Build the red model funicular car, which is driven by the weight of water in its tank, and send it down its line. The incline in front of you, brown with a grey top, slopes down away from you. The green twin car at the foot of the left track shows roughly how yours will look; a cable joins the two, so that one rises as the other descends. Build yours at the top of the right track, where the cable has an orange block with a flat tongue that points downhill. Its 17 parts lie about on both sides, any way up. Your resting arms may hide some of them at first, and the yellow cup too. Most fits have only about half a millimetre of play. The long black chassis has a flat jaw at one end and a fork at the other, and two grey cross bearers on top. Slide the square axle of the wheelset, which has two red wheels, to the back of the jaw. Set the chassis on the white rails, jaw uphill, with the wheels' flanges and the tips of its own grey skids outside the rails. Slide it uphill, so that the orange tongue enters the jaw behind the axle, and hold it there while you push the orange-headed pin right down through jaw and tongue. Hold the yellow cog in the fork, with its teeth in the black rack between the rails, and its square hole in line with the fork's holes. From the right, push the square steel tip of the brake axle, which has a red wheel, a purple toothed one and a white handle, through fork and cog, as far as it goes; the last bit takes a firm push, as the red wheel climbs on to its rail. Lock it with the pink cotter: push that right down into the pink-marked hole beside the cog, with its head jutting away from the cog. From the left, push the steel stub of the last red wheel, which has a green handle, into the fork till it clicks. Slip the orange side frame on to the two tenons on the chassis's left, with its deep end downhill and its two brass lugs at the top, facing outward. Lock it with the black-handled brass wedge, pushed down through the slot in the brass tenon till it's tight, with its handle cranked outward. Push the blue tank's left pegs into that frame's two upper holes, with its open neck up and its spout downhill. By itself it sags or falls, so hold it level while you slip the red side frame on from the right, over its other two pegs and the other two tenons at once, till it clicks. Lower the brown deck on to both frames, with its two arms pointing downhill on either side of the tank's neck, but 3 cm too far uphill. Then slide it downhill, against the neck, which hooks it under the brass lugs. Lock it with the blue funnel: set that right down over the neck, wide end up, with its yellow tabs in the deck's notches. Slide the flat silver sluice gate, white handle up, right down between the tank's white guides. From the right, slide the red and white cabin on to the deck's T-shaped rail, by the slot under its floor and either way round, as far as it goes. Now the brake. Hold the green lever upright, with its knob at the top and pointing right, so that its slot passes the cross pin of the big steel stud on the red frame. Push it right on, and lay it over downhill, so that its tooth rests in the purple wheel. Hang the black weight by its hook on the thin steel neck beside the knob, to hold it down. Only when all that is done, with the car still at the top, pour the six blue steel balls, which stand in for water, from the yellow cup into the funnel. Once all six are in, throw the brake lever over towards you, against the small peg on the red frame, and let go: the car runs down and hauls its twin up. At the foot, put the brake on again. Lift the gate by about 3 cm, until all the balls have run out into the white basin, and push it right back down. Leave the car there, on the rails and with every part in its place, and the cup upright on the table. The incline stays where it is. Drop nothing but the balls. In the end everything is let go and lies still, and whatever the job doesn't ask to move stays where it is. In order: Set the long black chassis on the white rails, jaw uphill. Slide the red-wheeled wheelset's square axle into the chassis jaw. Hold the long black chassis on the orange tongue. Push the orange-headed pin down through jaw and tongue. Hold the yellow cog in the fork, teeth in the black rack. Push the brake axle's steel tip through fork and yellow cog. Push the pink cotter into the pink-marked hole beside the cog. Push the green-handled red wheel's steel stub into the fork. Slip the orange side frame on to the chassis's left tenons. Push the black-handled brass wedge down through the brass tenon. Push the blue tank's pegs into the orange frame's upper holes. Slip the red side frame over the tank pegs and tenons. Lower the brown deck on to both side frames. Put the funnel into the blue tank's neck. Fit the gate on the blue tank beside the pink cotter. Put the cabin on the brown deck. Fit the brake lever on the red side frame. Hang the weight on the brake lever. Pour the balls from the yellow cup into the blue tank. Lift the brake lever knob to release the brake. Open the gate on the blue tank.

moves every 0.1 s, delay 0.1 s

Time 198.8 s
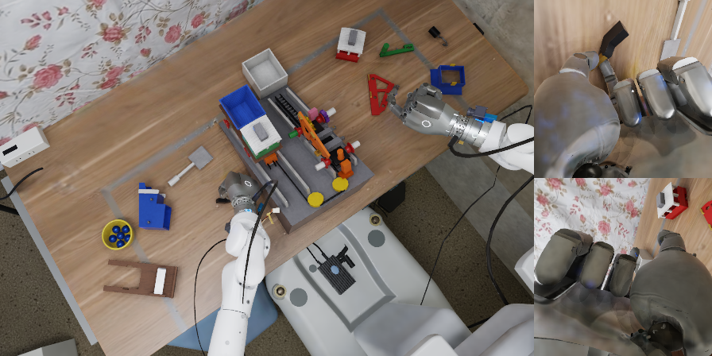C575 R584751371489540591593536495035e705703289 L476803314451587492488502599003e484714199

L501503499
L501503499
L501503499
L501494498
L501486498
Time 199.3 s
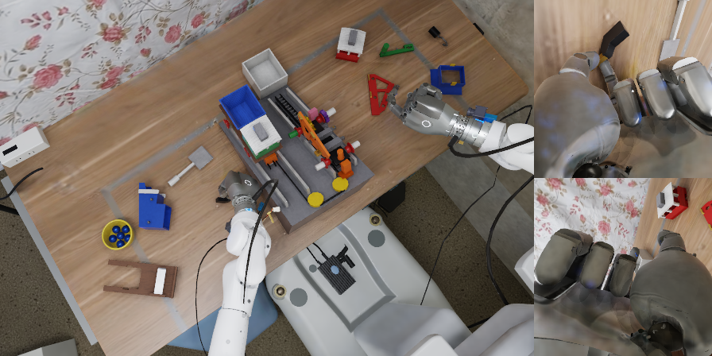C575 R584751371489540591593536495035e705703289 L476803313451587491487502599003e484714199

L500473500
L498462504
L497471505
L497485505
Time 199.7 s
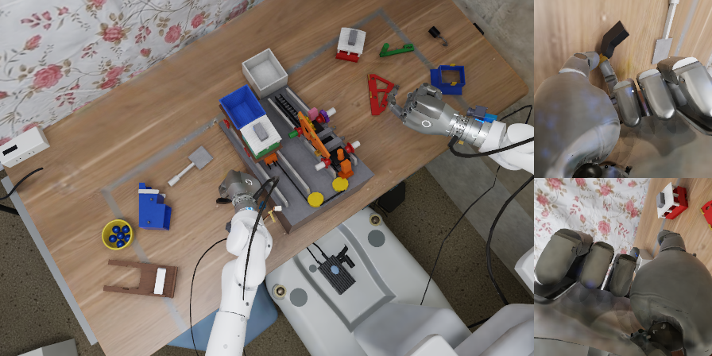C575 R584751371489540591593536495035e705703289 L477793313451587491487503599003e482711197

L498495502
L499497502
L499497502
L499497502
L499497502
L499498501
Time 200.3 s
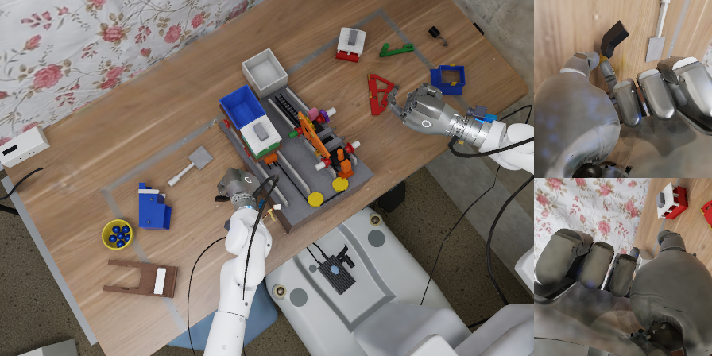C575 R584751371489540591593536495035e705703289 L476792313451587491487502599003e482710197

hold
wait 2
L497495500
L493489500
L483475500
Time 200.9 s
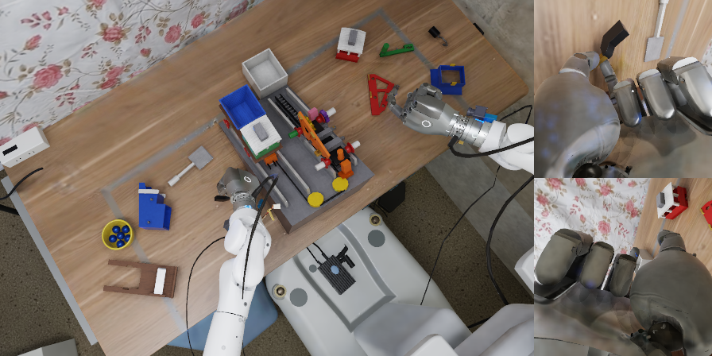C575 R584751371489540591593536495035e705703289 L476791313451587491487503599003e482709197

L476465500
L466451501
L462443500
L466438503502501500500
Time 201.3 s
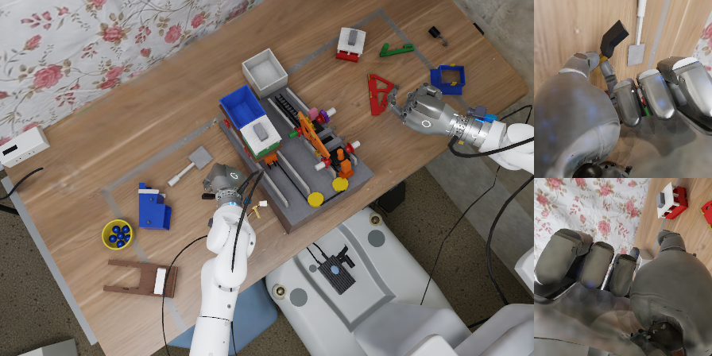C575 R584751371489540591593536495035e705703289 L466775312452587491487503599003e478700195

L473437505502501498500
L503448510503502489500
L529457515504504482500e498500509
L548469516504506479500e500509511
